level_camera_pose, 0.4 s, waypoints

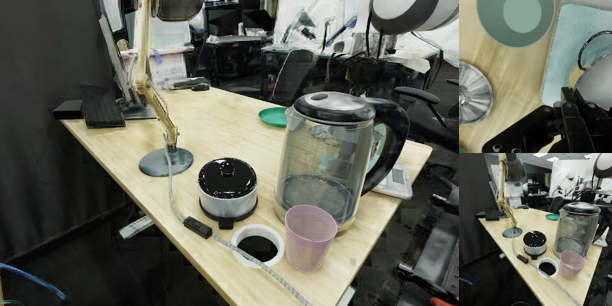R 313 248 571, 0 100 -1, -31 0 -95, 5. Camera 349, -1 49 87, 100 2 0
R578562393500600499469500405005

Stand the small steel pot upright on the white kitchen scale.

R581565392500600500469500405000
